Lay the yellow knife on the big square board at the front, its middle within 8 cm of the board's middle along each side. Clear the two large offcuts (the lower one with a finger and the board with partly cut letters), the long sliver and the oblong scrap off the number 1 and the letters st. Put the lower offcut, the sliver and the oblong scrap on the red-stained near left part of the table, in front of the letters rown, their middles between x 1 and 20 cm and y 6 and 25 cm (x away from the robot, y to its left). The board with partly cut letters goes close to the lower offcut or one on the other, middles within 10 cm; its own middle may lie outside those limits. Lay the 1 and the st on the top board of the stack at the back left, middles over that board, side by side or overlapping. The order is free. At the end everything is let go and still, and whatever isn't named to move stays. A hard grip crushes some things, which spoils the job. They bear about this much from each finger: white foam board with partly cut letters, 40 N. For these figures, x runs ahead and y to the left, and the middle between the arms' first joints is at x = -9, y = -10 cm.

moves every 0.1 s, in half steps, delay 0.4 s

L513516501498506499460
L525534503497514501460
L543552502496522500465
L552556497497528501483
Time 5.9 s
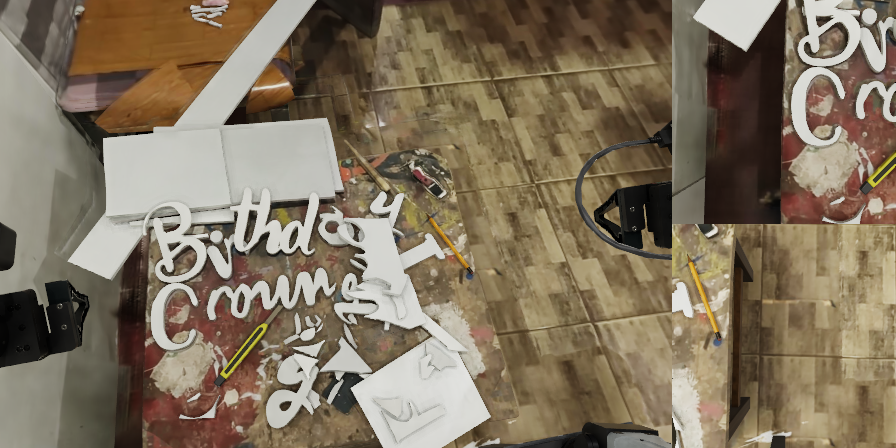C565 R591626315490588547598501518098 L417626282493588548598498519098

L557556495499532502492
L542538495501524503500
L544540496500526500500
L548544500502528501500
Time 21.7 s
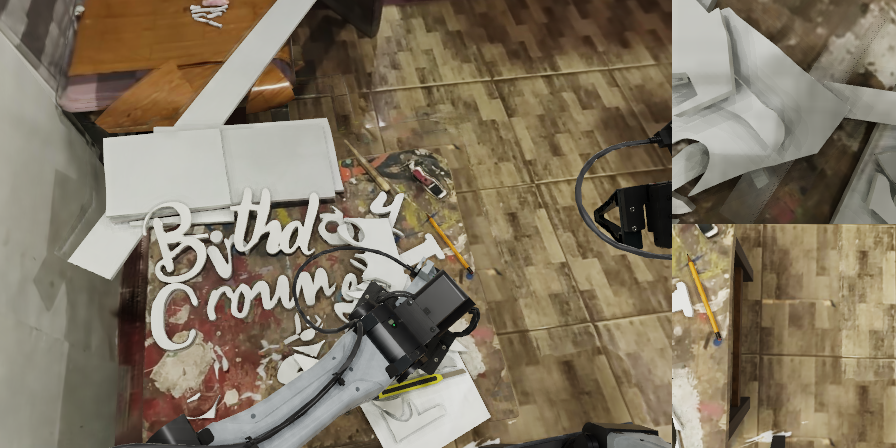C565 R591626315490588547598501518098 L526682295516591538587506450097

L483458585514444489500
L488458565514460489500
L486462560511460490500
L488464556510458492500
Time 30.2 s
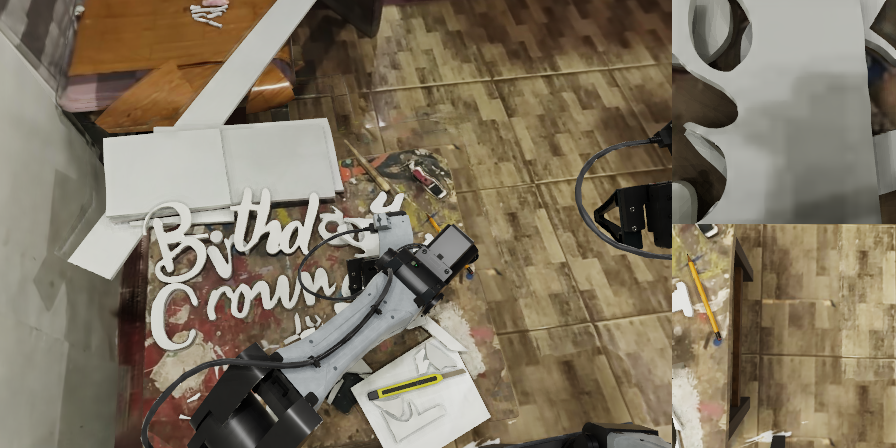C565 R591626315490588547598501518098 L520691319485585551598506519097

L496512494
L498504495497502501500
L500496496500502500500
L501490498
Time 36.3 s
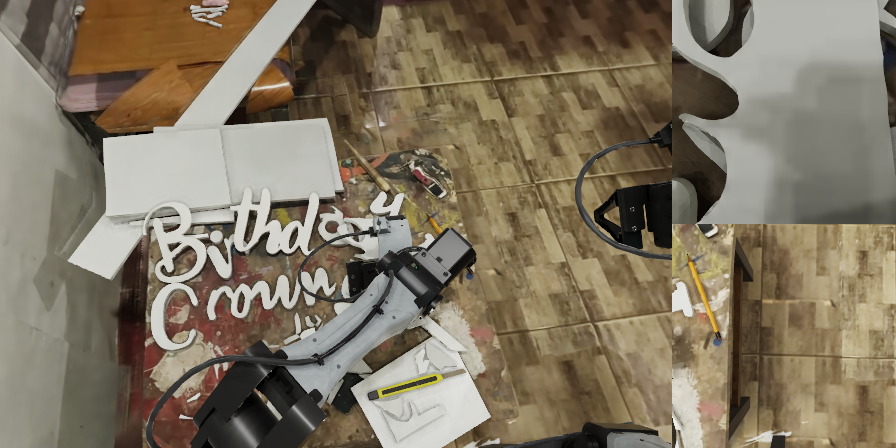C565 R591626315490588547598501518098 L520693319484585550598508518092

L500500500500500500492
L500500500500500500492
L500500500500500500492
L500500500500500500495
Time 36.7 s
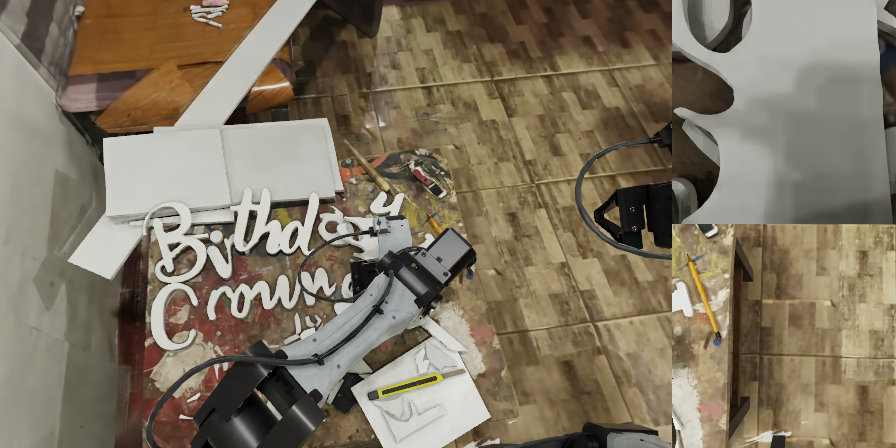C565 R591626315490588547598501518098 L520693319484585550598508518081

L500500500500500500506
L505482504502500496500
L509464509505500494500
L511422509509500491500
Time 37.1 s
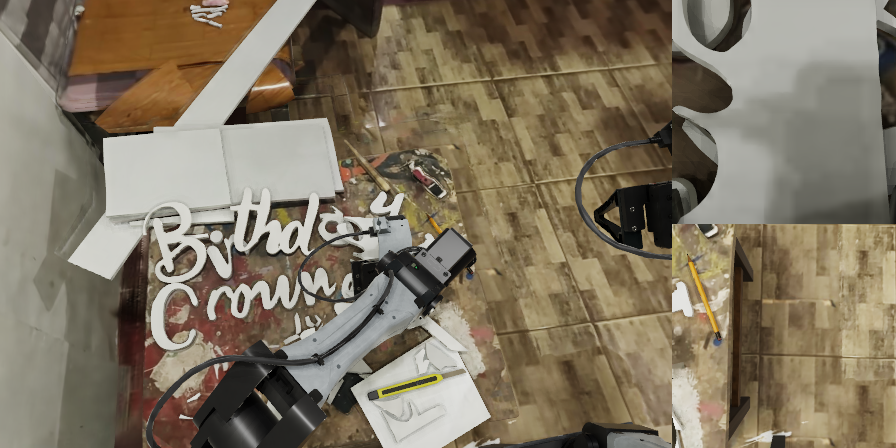C565 R591626315490588547598501518098 L520693319484585550598508518080

L510386511512500488500
L492394494512496488500
L471418476513492491500
L451458458506488496500
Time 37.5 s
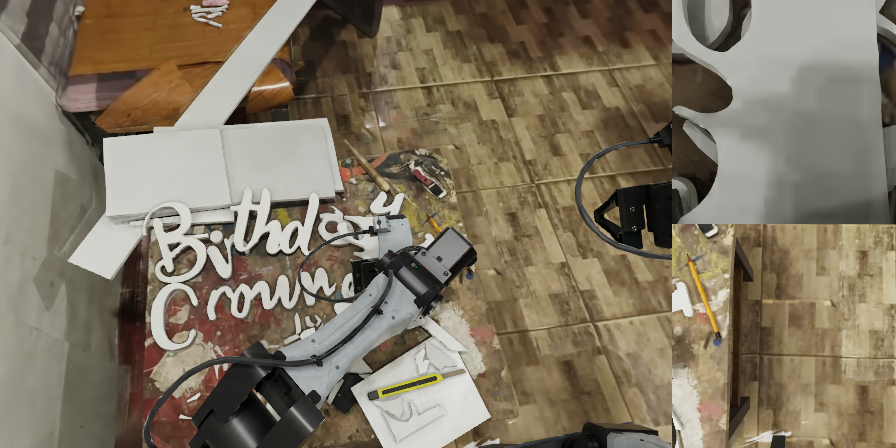C565 R591626315490588547598501518098 L520690319485585551598506518080

L442498449504486502500
L436518447502484505500
L433520445504482506500
L453508468505486503500
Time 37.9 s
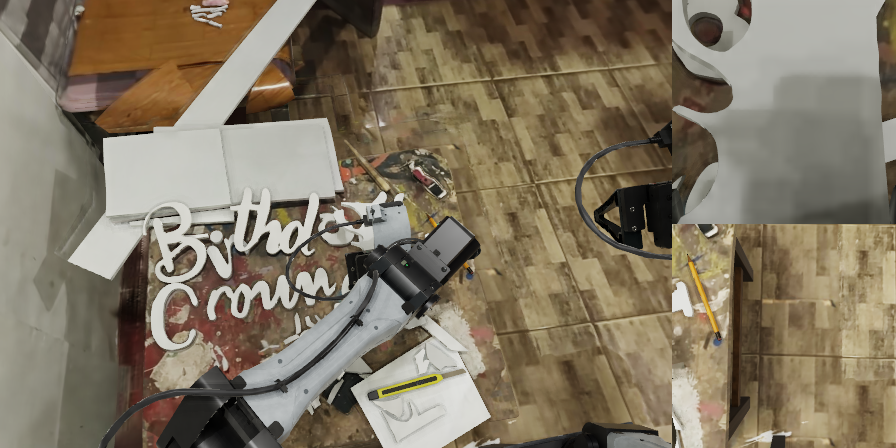C565 R591626315490588547598501518098 L516674315489583555598499520080

L454504470508486502500
L447508462507484503500
L433514449506482505500
L455508468507486503500
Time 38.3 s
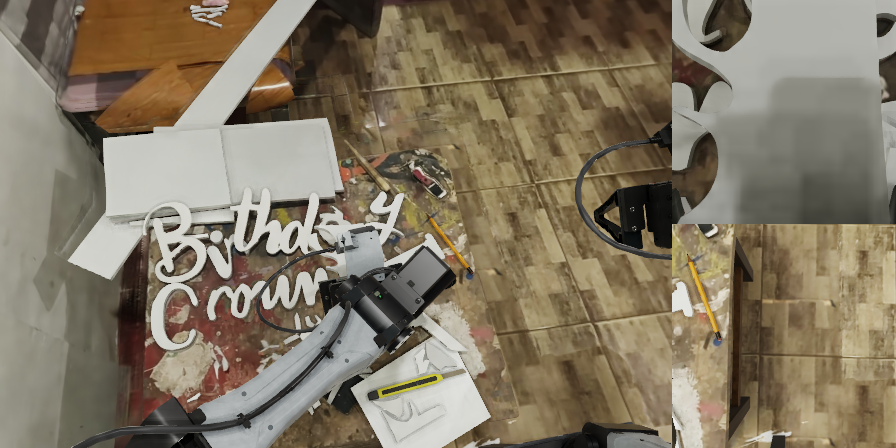C565 R591626315490588547598501518098 L506677305485583553597501526080

L455506468507486503500
L447510462506486505500
L433514449506484505500
L455508468507486503500
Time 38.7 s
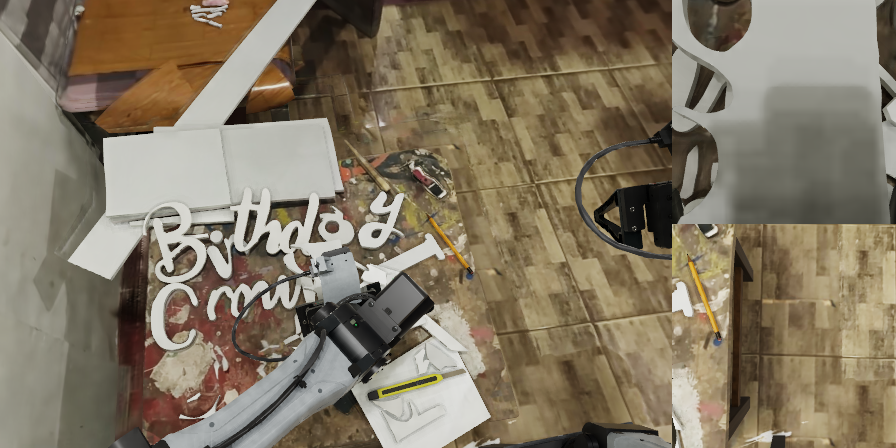C565 R591626315490588547598501518098 L498678298482582554595500532080

L454508470507486503500
L447512462506486505500
L433516449506484507500
L455508468506486505500
